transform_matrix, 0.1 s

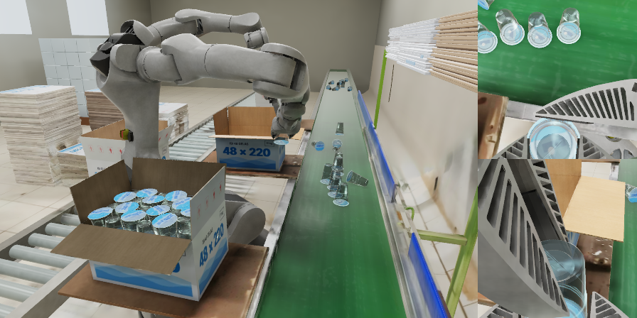R 532 -96 276, 49 65 -57, 79 -61 -1, 55. L 529 -95 327, 23 -21 -95, -67 -74 0, 37. Camera -375 -1036 646, 56 76 -34, 81 -59 0
right matrix: 0.352 0.794 0.495 0.532 0.452 -0.607 0.653 -0.096 0.819 -0.006 -0.573 0.276; gripper: 0.055
left matrix: 0.705 -0.671 0.229 0.529 -0.639 -0.741 -0.206 -0.095 0.308 -0.001 -0.951 0.327; gripper: 0.037

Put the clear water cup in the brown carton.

right matrix: 0.354 0.795 0.493 0.528 0.453 -0.607 0.653 -0.101 0.819 -0.008 -0.574 0.273; gripper: 0.070
left matrix: 0.704 -0.673 0.227 0.534 -0.640 -0.739 -0.208 -0.089 0.308 0.001 -0.951 0.328; gripper: 0.025
